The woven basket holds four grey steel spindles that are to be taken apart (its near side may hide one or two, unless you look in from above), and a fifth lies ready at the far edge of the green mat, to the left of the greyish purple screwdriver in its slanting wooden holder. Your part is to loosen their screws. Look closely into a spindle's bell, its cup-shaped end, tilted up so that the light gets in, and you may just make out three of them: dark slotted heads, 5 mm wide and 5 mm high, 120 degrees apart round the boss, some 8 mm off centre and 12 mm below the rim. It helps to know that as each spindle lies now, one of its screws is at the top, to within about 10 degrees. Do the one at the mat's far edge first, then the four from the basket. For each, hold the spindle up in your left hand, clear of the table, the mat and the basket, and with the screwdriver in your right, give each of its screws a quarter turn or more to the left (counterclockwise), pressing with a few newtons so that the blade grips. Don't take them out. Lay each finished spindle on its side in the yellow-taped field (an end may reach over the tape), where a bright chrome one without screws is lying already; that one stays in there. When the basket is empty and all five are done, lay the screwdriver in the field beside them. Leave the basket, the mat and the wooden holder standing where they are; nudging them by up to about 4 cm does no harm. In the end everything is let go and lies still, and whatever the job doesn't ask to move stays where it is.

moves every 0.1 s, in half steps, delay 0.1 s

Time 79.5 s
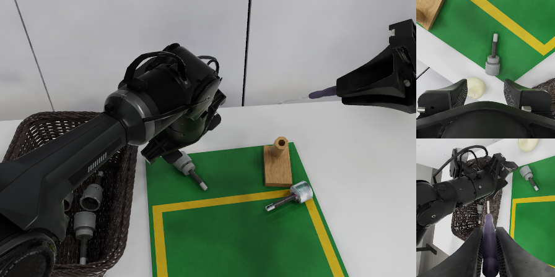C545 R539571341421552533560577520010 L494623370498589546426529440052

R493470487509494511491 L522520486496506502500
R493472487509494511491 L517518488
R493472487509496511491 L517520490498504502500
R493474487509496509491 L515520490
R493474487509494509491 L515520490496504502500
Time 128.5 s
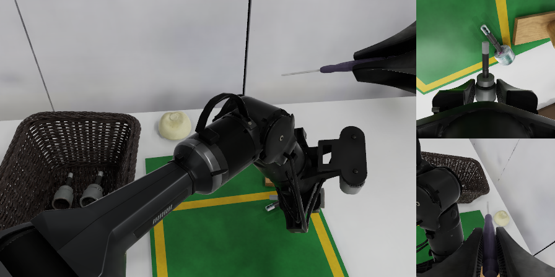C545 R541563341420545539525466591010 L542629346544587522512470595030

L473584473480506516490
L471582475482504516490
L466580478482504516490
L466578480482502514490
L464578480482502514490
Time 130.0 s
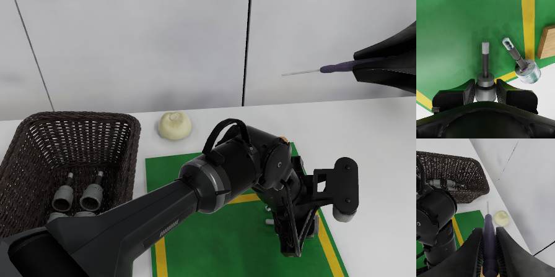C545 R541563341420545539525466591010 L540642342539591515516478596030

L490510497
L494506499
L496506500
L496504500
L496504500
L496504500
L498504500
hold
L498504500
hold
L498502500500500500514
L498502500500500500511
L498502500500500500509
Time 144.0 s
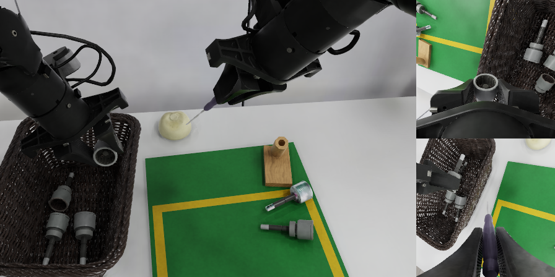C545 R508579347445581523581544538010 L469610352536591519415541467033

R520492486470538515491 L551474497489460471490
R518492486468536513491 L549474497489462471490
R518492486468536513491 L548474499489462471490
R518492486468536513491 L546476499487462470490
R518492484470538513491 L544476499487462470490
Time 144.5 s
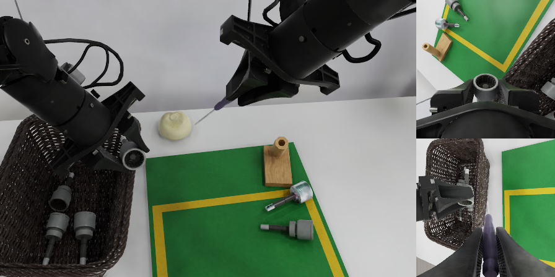C545 R511577345444580522582557506010 L479609350547586520435549442033

R516492484470538513491 L545476497485462472490
R516492484468536515491 L543476497485462472490
R516492486468536515491 L541476496483462472490
R516494484468536515491 L538476498483462472490
R516494484468536513491 L538476498483462474490
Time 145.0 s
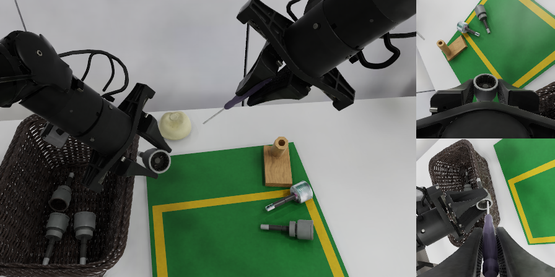C545 R514575342442578522573562473010 L487609348556580521461547421033

R516494484468536513491 L536476498483462474490
R516494484468536513491 L534478498481462474490
R516494482468536513491 L532478498481462474490
R516494482468536513491 L532478498479462476490
R514496481466536512491 L530478497479464476490
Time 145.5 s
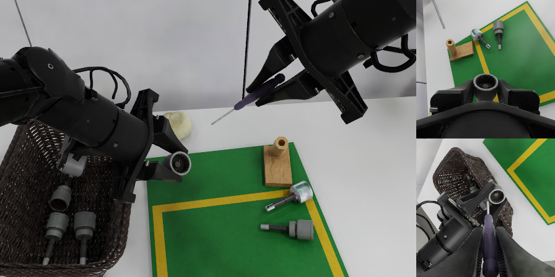C545 R517572339440577523554560441010 L494610346562575524492536407033

R512498483469534511491 L528478497481466476490
R507500487475524507491 L520480500486474482490
R501508490482516502491 L512478503495484489490
R497514494484510496491 L506478505501492494490
R495518493487510494491 L502478504502496496490
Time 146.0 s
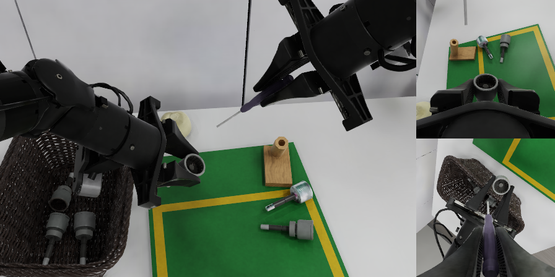C545 R517572338440577522541553426010 L497610345564572525507527404033

R492520495487510491491 L502478504
R492524499487508489491 L502478504
R494520501489506491491 L502482504
R498514502493502493491 L502486504
R500510502497500494491 L500492504
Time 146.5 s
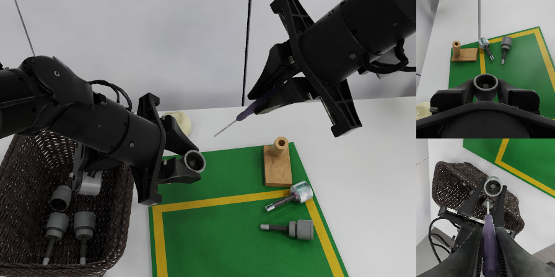C545 R516574337444580520538547420010 L498608345565572526508528404033

R500508502499498494491 L500494504
R500508502 L500496502
R500508504
R502508502
R500506502
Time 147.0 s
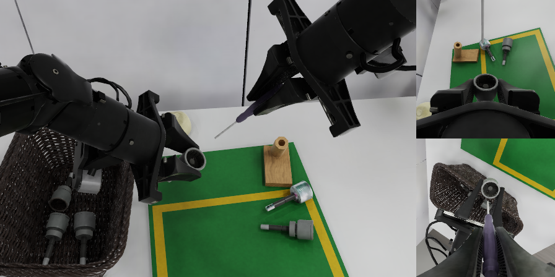C545 R516575337445581519539546420010 L498607346565571526508528404033

hold
hold
hold
hold
R490518501500504500491
R480532502500508500491
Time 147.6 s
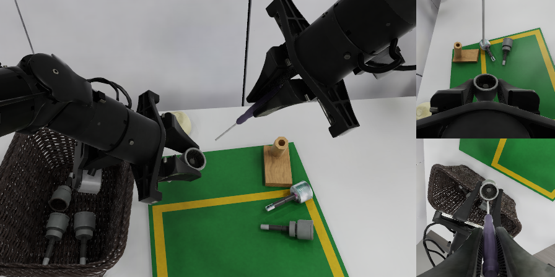C545 R515576337446582519540545420010 L498607346565571527508528404033

R475540503500512500491
R477542510500510502491
R483536512500506502491
R487530513
R489520509
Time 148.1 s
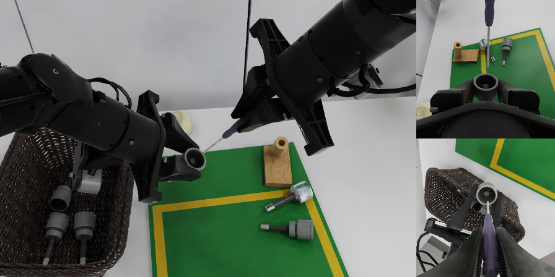C545 R512582337447582520537544418010 L498607346565571527508528404033

R491518507
R491518507
R493518509
R493518511
R495516511
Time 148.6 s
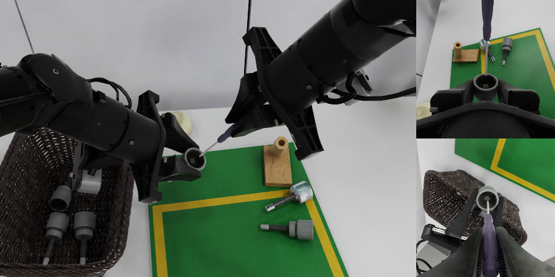C545 R510584339447582521536544418010 L498607346565571527508528404033

R495512510
R497508506
R498504504
R498504504
R498504504
R498504504
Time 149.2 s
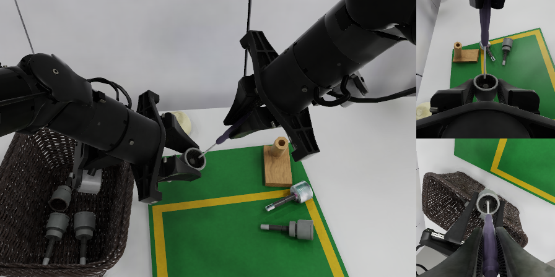C545 R510586339447582521537544418010 L498607346565571527508528404032

R498504502
hold
hold
hold
hold
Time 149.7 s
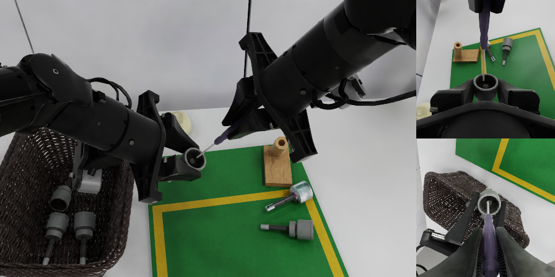C545 R510586340447582521536545418010 L498607346565571527508528404032

hold
R500500502
R498502504
R498504504
R497506506
R495506506
R495506506
R496506504
R498504504
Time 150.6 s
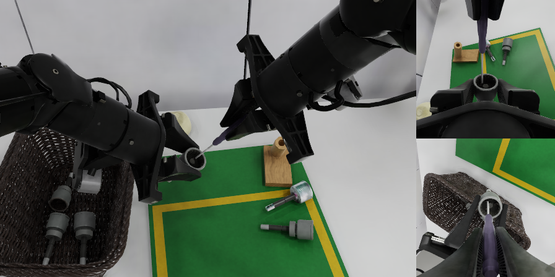C545 R509588341447582521536545418010 L498607346565571527508528404032

R498502502
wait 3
R496506502
R494510501
R494508501
R494506499
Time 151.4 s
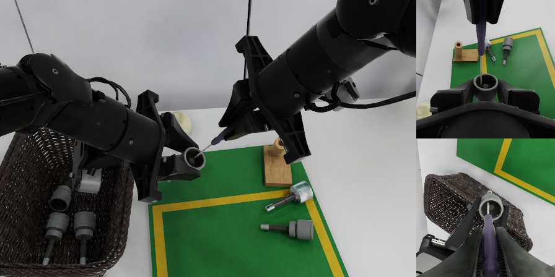C545 R509588341446581522536545418010 L497607346565571527509529405032

R496506498
R498506498
R496506498
R496506498
R498506498
R498506498
R498506498
R498504498
R498504498
R500504498
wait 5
R498504500
R496506500
R496508502498500498491
R494508501
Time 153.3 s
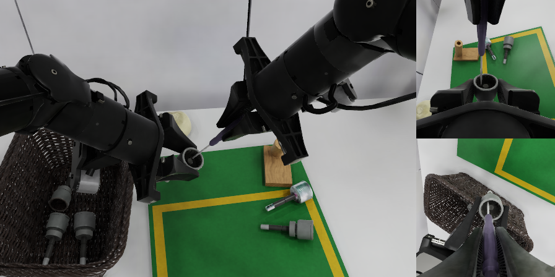C545 R508589341446582522536545418010 L497608346564572527509528404032

R494508503 L502496500
R494508503498498498491 L504494500
R494506503 L504492502
R494504503 L504492502
R496504502 L504492500
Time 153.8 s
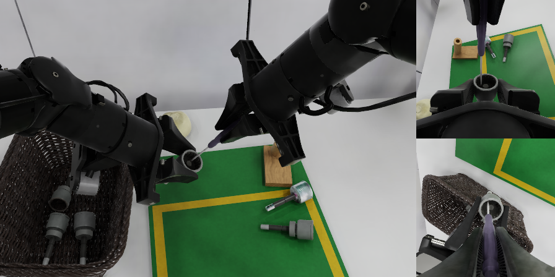C545 R508590342447582521536545418010 L496609346564572527509528404032

R496504502 L504492500
R496504502 L504492498
R496502502 L504492498
R496504502 L504492500
R496504502 L504494500
R496504500526458487491 L504494498
R496504498551418475491 L504494498
R498506498572388468491 L504494498
R498506498578376464491 L504494498
R500506498580374465491 L504494498
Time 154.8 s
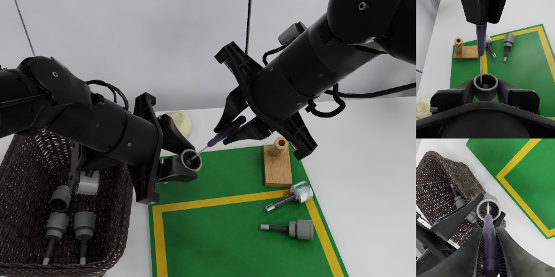C545 R508590342447582521574557464010 L496609347564572527509528404032

R500508498580374465491 L504494498
R502508498580374465491 L504494496
R502508498578374464491 L504494496
R504508498578376464491 L504496498
R504508500578376464491 L504496496
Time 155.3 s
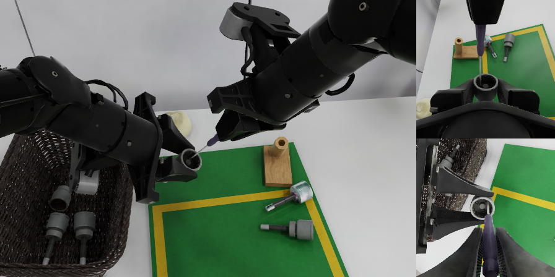C545 R508590343448583521572529563010 L496609347564572527509528404032

R502508500578376464491 L504496496
R502508500578374464491 L504496498
R502508500553414476491 L504496498
R502508500528454485491 L502498498
R502508500507486495491 L502498498
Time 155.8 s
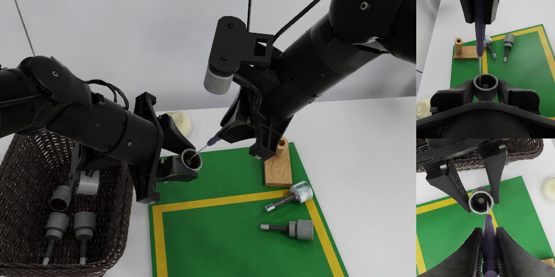C545 R508590343448583522511481598010 L496609347564572527509528404032

R502508500 L502498498
R502508500
R502508500
R502508500
R502508500
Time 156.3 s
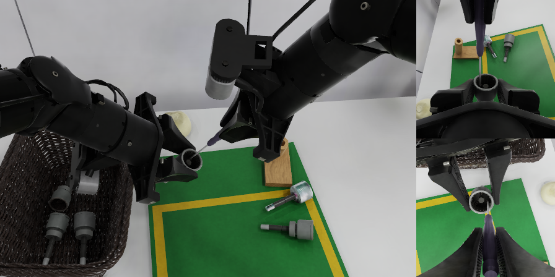C545 R509589343448583522511481598010 L497608346564572527509528404032

R513486495500500500491
R525464489502500500491
R528462487
R524464486 L496504500
R515474492 L489512505
R511480495 L485516506
R508480497 L485516508
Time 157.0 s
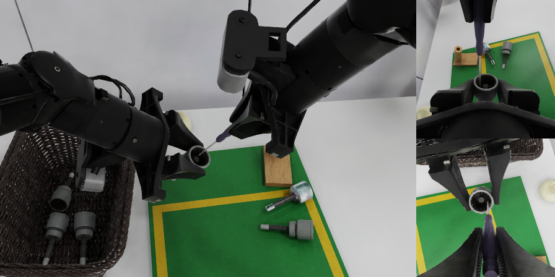C545 R511587342448583522511481598010 L499606345566570526508529404032

R508480497 L485516508
R507482491477540512491 L485514508
R508484485449580525491 L487514507
R504488484430612533491 L487514505
R504490484424624536491 L490514503
R501490488421626538491 L492514501
